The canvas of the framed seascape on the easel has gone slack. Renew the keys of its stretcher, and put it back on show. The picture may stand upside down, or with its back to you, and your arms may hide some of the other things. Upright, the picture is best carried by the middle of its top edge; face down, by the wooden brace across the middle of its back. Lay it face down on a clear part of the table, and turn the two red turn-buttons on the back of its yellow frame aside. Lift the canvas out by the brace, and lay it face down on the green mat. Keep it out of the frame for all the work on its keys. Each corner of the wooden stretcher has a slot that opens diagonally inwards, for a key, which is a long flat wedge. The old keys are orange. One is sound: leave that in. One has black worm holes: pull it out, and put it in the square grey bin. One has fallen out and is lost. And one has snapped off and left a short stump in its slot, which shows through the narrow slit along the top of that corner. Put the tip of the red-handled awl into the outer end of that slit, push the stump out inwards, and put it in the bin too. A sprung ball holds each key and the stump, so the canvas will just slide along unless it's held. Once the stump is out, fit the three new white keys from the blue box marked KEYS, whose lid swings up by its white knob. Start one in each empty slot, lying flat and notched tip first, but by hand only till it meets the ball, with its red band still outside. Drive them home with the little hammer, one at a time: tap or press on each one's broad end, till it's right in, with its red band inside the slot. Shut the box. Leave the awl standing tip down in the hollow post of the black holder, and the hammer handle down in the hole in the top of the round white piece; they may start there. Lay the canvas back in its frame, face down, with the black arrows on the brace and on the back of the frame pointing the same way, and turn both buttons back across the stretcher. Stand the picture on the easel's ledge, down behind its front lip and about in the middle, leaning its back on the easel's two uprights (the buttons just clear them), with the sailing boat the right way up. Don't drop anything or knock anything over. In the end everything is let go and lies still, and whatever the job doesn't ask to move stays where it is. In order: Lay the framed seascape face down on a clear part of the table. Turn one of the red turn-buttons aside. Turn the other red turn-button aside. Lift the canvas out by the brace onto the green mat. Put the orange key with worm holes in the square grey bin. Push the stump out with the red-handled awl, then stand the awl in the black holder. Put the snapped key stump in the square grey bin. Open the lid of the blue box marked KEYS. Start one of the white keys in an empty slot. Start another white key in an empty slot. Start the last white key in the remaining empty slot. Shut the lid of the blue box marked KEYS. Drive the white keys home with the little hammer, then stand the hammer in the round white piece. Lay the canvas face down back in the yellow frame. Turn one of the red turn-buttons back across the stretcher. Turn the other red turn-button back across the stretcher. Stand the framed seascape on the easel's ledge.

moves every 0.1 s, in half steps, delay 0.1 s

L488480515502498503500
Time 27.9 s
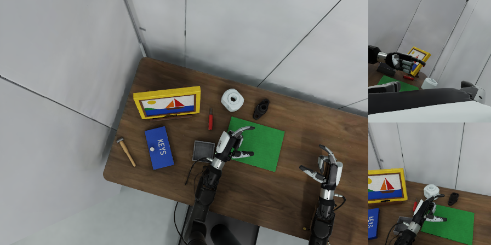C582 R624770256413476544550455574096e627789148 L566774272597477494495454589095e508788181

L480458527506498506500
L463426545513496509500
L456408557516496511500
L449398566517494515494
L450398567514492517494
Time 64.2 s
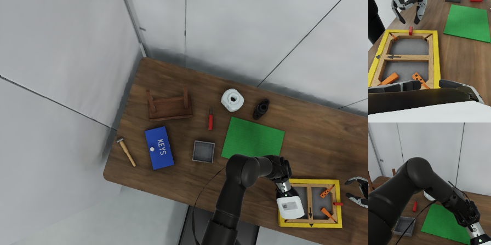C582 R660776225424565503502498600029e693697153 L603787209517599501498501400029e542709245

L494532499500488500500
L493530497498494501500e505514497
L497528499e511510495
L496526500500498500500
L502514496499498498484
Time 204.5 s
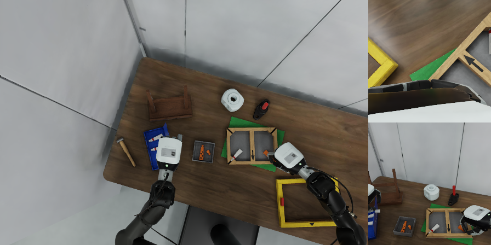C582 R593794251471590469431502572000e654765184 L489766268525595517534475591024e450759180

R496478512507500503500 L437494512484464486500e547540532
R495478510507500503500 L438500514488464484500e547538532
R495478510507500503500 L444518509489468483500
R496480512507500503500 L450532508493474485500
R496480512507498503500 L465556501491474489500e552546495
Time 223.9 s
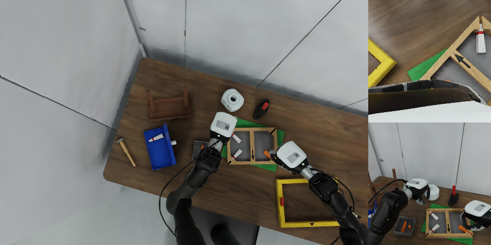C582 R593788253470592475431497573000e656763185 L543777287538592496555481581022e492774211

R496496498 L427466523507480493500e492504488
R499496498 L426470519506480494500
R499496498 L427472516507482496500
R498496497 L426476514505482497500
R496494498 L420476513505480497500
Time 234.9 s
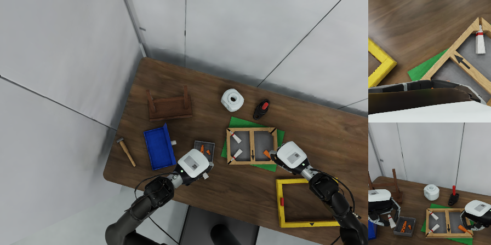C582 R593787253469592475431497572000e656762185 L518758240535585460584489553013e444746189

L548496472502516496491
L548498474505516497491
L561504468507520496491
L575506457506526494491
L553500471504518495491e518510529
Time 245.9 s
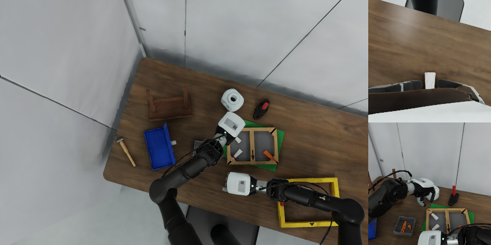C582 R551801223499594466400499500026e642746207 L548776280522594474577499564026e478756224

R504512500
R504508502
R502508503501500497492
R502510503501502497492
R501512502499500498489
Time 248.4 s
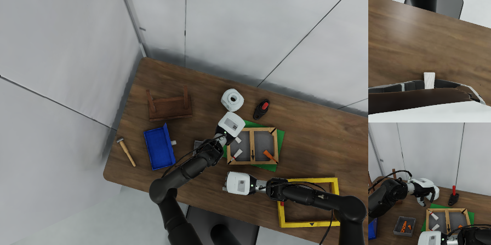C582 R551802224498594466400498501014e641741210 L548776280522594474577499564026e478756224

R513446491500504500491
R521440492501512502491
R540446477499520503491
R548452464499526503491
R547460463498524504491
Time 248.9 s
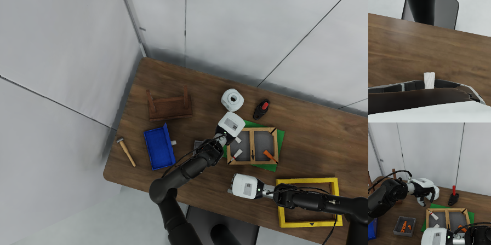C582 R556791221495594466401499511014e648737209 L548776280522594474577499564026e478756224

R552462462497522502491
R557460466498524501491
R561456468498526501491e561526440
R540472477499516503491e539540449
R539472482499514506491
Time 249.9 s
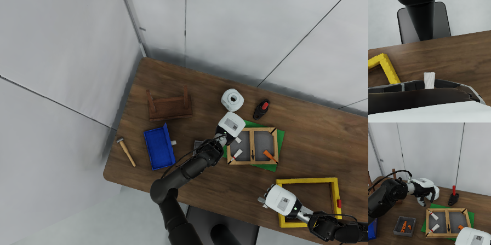C582 R580775212483593469410498544014e671740189 L548776280522594474577499563026e479757223

R573466510502516496491e545488445
R550476508502510496491e524510456
R546482516503510498491
R554484525505510497491
R565482535507512493491
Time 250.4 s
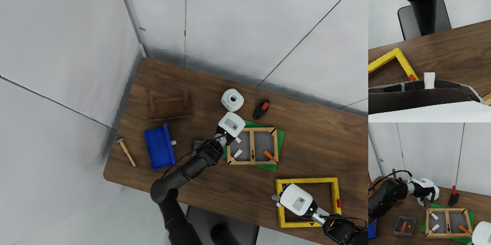C582 R592769214482594471414499551014e678739180 L548776280522594474577499563026e479757223

R561486547509512492491e518498469
R554492555509508492491e508510479
R541498550507508496491
R531506556505508497491
R523512566505506497491
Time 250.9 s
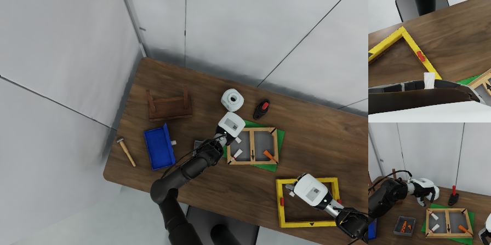C582 R604767225485596478418500557014e681737175 L548776280522594474577499563026e479757223

R518514565502504496491
R504516566502504499491
R493522571
R490526573502504499491
R480530570500504500491 L508506490499504498496
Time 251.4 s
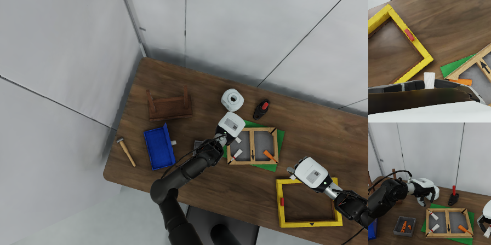C582 R606772240485597480420500560014e678739181 L548776280522594474577499563027e479757223

R472530568499504503491e453530545 L515510479499508498500
R467532566498504504491e448532545 L520514473497512499500
R475522542 L516508480499508498500
R472522542499504503491 L522512472498512497491
R465526549498504504491 L529518460498518497491
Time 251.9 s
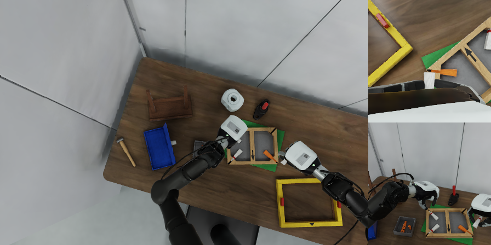C582 R601778254482596479423500563014e668744190 L550778276521594471581500559025e480759222

R458534557496506505491 L537524450496522498500
R469524537 L527518464498514497500
R466524536497504502491 L528518463498516497492
R459528543497506502491 L535522454495520496492e500504496
R451532550496506505491 L539524446495524496500e501504497
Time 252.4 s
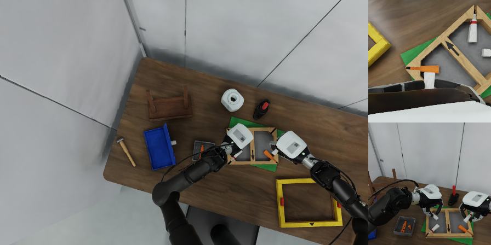C582 R593785265478595477426499567014e659747196 L557783267518592466588500547010e481761220

R466520529 L523516466499514498500
R479518518498502501491 L519514471499512498494
R486516516 L524514468498514497494
R487518518498504501491 L526516467498514497500
R484514512 L522514472496512498500
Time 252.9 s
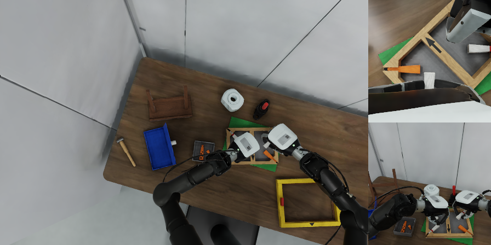C582 R587790271474593476428498570014e650749201 L563787258514592462594500534000e481763219

R488514510 L518510476496510498500
R493514507 L515506483498508497500
R497516502 L513504487
R498518501 L511506488499504498500
R497518499 L511506488e499496503
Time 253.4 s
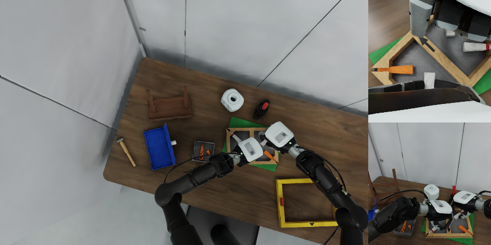C582 R585792273473593476429498571014e647750202 L566790254512591460596500528000e483764219

R499520498 L511504488499506498500
R498520497 L508504490
R499514498 L504498500
R498508497 L504496502
L502496503
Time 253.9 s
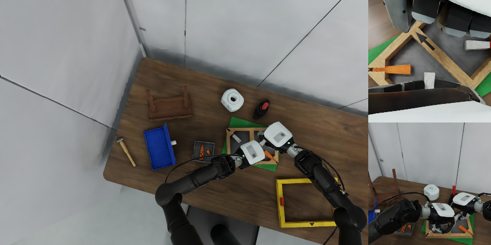C582 R585795274473593476429498571014e646751202 L568791251511590458597500525000e483764219

L502496503
L502496503
L502496503
L502496503
hold
hold
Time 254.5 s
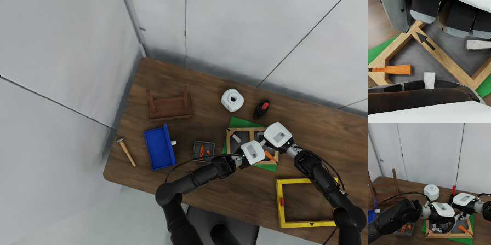C582 R585796273474593476429498571014e646752202 L568791251512590459597499525000e483764219

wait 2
R503508505 L498516501
R505518508 L499534503
R509514511 L497538499499500503500
R512506511 L494538494
R508504509 L492530491496500505500
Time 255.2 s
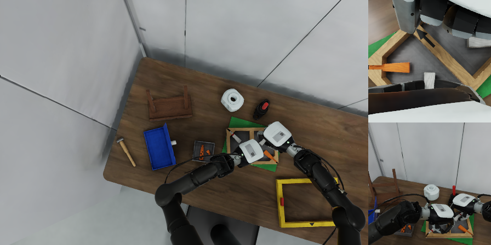C582 R585798274474593475429498570014e645752202 L567795253511591460597499525000e483765218

R504504507 L486528490494500506500
R503502505 L487520491496500505500
R504504502 L490520492496500505500
R501504502 L492520491496500505500
R502506503e503490505 L492518491496500505500
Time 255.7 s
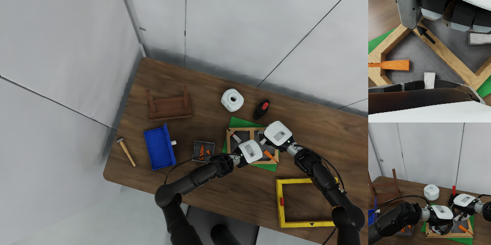C582 R586799275474593475429498570014e645752202 L567797252511591459597500525000e483765217

R502506503e504488507 L492518491496500505500
R506510501 L492518491496500505500
R507510500 L492518491496500505500
R510506501 L492518491496500505500
R514504503 L492518491496500505500
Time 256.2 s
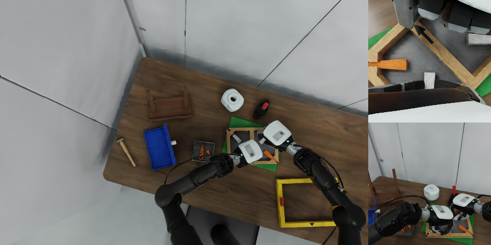C582 R585799276474594477428497569014e645751203 L567797252511591459597500525000e483765217

R516502506499504498491 L492518491496500505500e493496500
R515500509 L492518491495500503500e493496500
R516498511 L492520491496500505500
R518500513e504482510 L494518490496500505500
R516500511e504482510 L494518490496500505500
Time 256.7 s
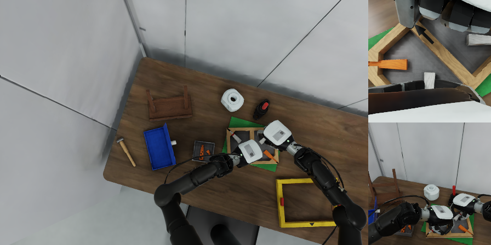C582 R585799276473593476427497569014e645750203 L567797252511590459597499525000e482764218

R519502511500504496491 L492518488496500505500
R516502511501506497491 L492518488496500505500
R515502509501506497491 L492518488496502505500
R517502508499506498491 L492520488496502505500
R515500509 L494518490496500505500
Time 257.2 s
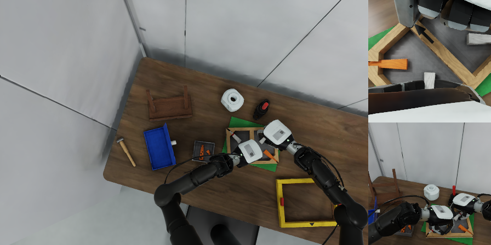C582 R586799276474593475427498569014e645748204 L567797252511590459597499525000e482764218

R515500509 L494518490496500505500
R515502509 L492520488496500505500
R515500509 L492518488496500505500
R514500507 L492518488496500505500
R516502506 L492518488496502505500
R516502506 L492518488496502505500
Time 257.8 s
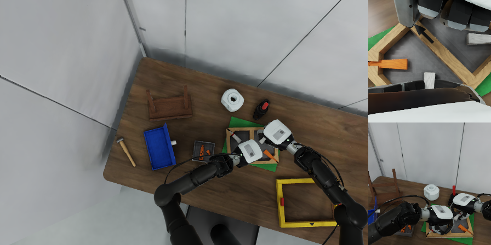C582 R586799276474593475427498569014e645748205 L567797252511590459597499525000e482764218

R514500507 L492520488496500505500
R512500507 L491520489496500505500
R510500505 L492518488496500505500
R509500504 L494518490496500505500
R507500503 L492518488496500505500
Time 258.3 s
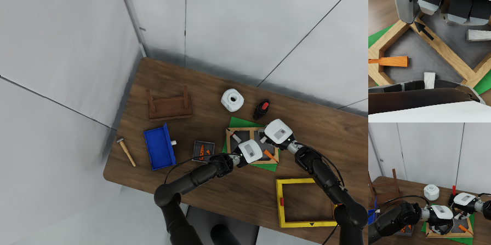C582 R587799277474593475428498570014e645748205 L567797252511590459597499525000e482764218

R507500503 L492518488496502505500
R507500503 L492518488496502505500
R509500504 L492518488496500505500
R507500503 L492518491496500505500
R507500503 L492518488496500505500
R507500503 L492518488496500505500
R506500501 L492518488496500505500
R506500501 L492518488496502505500
R506500501 L492518488496502505500
R507500503 L492518488496500505500
R506500501 L492520491496500505500
R504500502 L492518488496500505500
R504500502 L492518488496500505500
L492518488496500505500
L492518488496502505500
R504500502 L492518488496502505500
R505500504500498500491 L492518488496500505500
R504500502500498500514 L492520491496500505500
R502500503500498500505 L492520488496500505500
L492518488496500505500
L492518488496500505500
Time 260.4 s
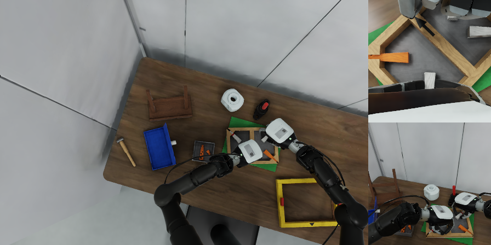C582 R588799278474593475428499570015e645747205 L567797252511590459597499525000e482764218

L492518488496502505500
L492518488496502505500
R499498498500500500514 L494518490496500505500
R502496499500500500514 L492518491496500505500
R502496499500500500509 L492518491496500505500
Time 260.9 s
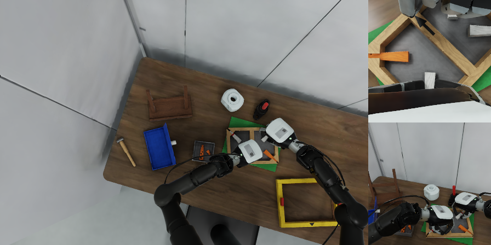C582 R588799278474593475428499570019e645747205 L567797252511590459597499525000e482764218

L494518490496500505500
R499496498 L494518490496500505500
R497496499 L492518488496500505500
R498496501 L491518489496500505500
L492518488496502505500
R497496499 L492518488496502505500
R497496499 L492518491496500505500
L492518491496500505500
L494518490496500505500
L492518491496500505500
L492518488496500505500
L492518488496500505500
L492518488496500505500
L492518488496502505500
L492518488496502505500
R500478500 L494518490496500505500
R500458500 L492518491496500505500
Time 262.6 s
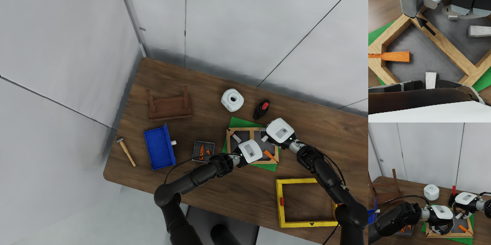C582 R589799277475593475428499569022e646747205 L567797252511590459597499525000e482764218

R504450500 L492518491496500505500
R511452498502502503500 L494518490496500505500
R534470478500510507500 L494518490496500505500
R555482463498518508500 L492518488496500505500
R566492451495520510500 L491518489496500505500
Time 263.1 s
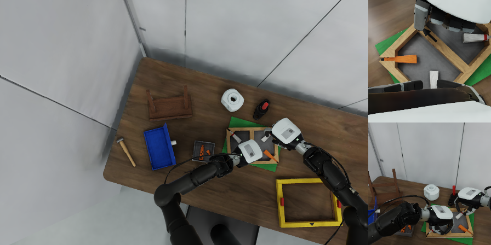C582 R592788276471593476431497572022e652744203 L567797252511590459597499525000e482764218

R568498447493520512500 L491518489496502505500
R566496448493518512500 L492518488496502505500
R565494449495520510500 L492518491497500507500
R565494449495520510500 L492518491497500507500
R565494449496520512500 L492518488496500505500
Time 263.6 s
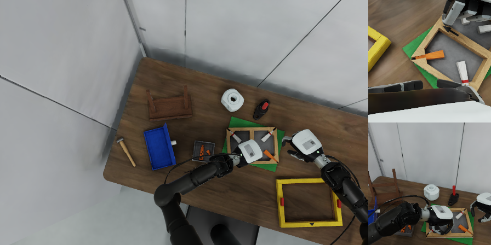C582 R607786265459588478445495583022e667747189 L567797252511590459597499525000e482764218

R565496449495520510500 L492518488496500505500
R568494450495520510500 L492518488496500505500
R565492449495518510500 L492518488496500505500
R566492451495520510500e531514423 L492518488496502505500
R567494452496520512500e526516422 L492520488496502505500
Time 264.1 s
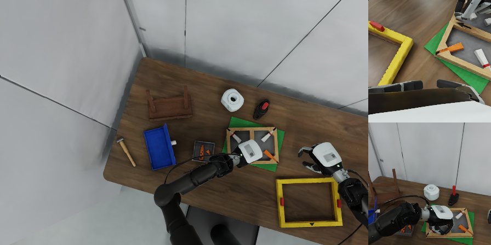C582 R622783253447583482459494591022e678747173 L567797252511590459597499525000e482764218

R564496452496520512500 L492518491496500505500
R566496448495522510500 L494518490496500505500
R568492450495522510500 L492518491496500505500
R566492451496520509500 L492518491496500505500
R569494451496520509500e515496424 L492518491496500505500
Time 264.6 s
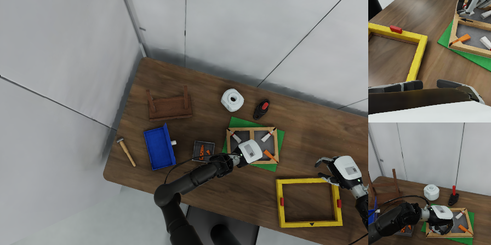C582 R636780242436576488475494597022e684747156 L567797252511590459597499525000e482764218

R568494450495522510500e513496423 L492518491496500505500
R565496449493522512500 L492518491496500505500
R560496452494518509500 L492518491496500505500
R555498460497516507500 L492518491496500505500
R546498468498514504500 L492518491496500505500
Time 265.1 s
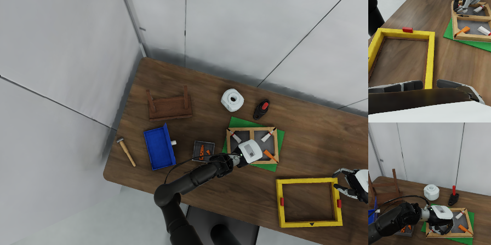C582 R650778232428570496491497600022e687744140 L567797252511590459597499525000e482764218

R535500473498510504500 L492518491496500505500
R526498478498508504500 L492518491496500505500
R517500486 L492518491496500505500
R515500490499504503500 L492518491496500505500
R513498491499504503500 L492518491496500505500
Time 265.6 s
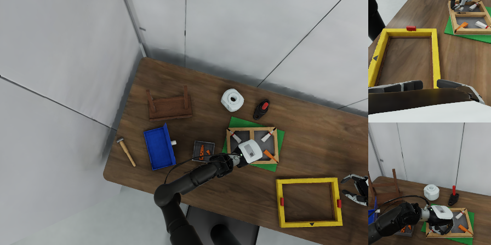C582 R657777227426567500498499600022e688741133 L567797252511590459597499525000e482764218

R517500489 L492518491496500505500
R517498489500506500500 L492518491496500505500
R515500490499506503500 L492518491496500505500
R515500490 L492518491496502505500
R510500494 L492518491496502505500
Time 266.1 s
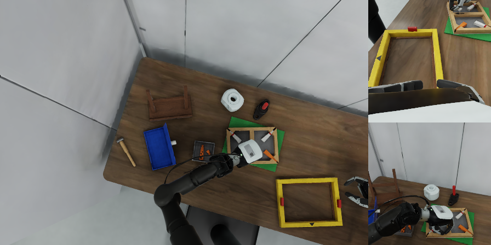C582 R660777225425566501501499600022e689739131 L567797252511590459597499525000e482764218

R506500498 L492518491496500505500
L492518491496500505500
L492518491496500505500
L492518491496500505500
L494518490496500505500
L494518490496500505500
L492518491497500507500
L492518491497500507500
L492518491496500505500
L492518491496500505500
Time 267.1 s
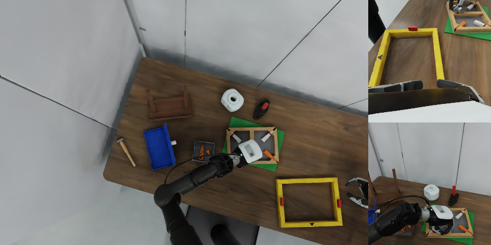C582 R661777224425566502502499600022e689739130 L567797252511591459597499525000e482764218

L492518491496500505500
L492518491496500505500
L495498496499500503500
L498480501500500500500
L497460502501502502514
L494444506502502503505
L480440513508506512500
L466448517511512521500
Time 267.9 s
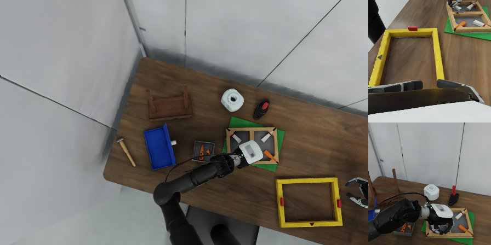C582 R661777224425566502502499600022e689739130 L565792251507590457597504524004e481761220

L454456520514516529507
L450458522516518532508
L447462522514518534506e481408555
L449464521514518534505e481400552
L443464527517518534506
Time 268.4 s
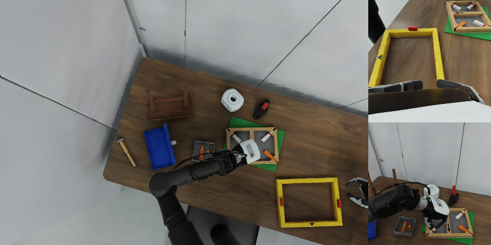C582 R661777224425566502502499600022e689739130 L554785253479591464596527512003e479747230

L446464527517518534505
L449470521514518534507
L451472517513518535507e499418532
L451474517512520533508e499412529
L447472522514520534506
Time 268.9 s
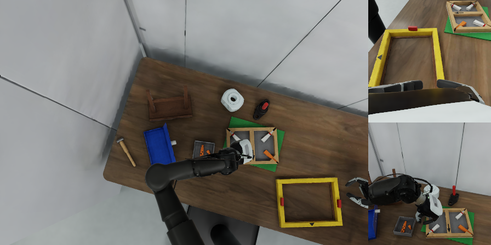C582 R661777224425566502502499600023e689739130 L541781256448583477584553502009e477731238

L449474523516518532507
L448480519514518534506
L450486515513518535508e510440515
L450486518513520535507e512432516
L451484520513520535508
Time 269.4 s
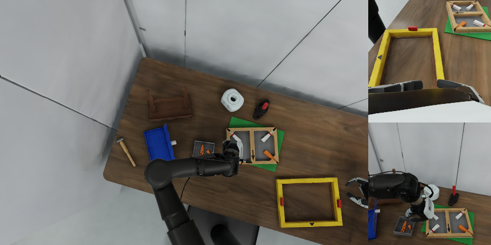C582 R661777224425566502502499600023e689739130 L527779259424565493565576497016e478719241

L452486519513520532506
L453492516513520535508
L452496514513518535507e525450513
L453496516513520535507
L458498515512520533505
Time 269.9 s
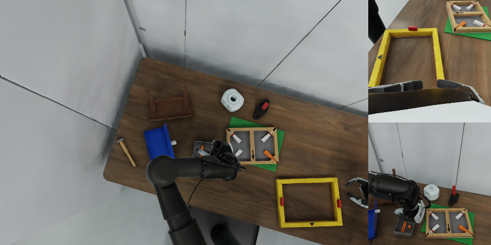C582 R661777224425566502502499600023e689739130 L514778263409540511540592497024e482708244

L455502512510520534505
L454504510510520534500
L474502507506512520500
L481502507504510517500
L482502509506512517500e533484510
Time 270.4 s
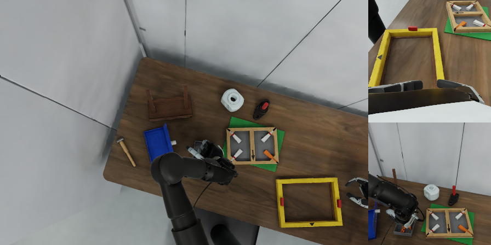C582 R661777224425566502502499600023e689739130 L503780265404516525516599499026e487704246

L478504507506512517500e538484511
L485502507504510514500
L493502507504508510500
L494502506504506510500
L493504504504506510500e538486507
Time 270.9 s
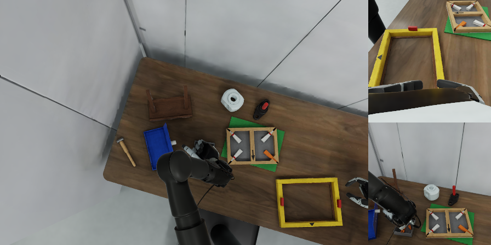C582 R661777224425566502502499600023e689739130 L498781267405503532504600502026e492702247

L491506501501506509500e544482510
L494500506504508510500
L500498507503506505500
L505500504
L504498502e521490503
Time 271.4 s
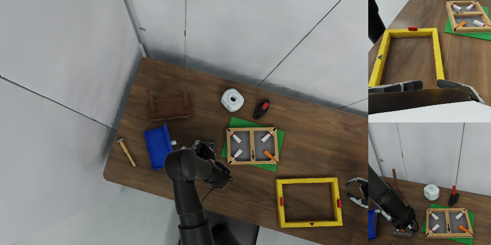C582 R661777224425566502502499600023e689739130 L495782267406496535497600504026e497701248

L507498503e521488503
L509496504
L511498502
L507500500
L507500500
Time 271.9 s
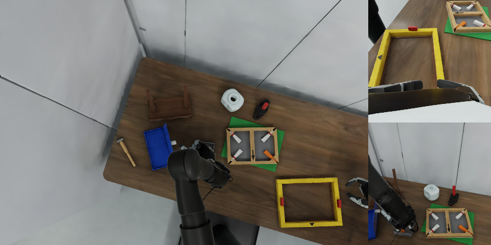C582 R661777224425566502502499600023e689739130 L495782267406495535497600504026e499700249

L507500500
L507500500
L508500502
L507500500
L504500500
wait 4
L490498506
L479498511
L478498510
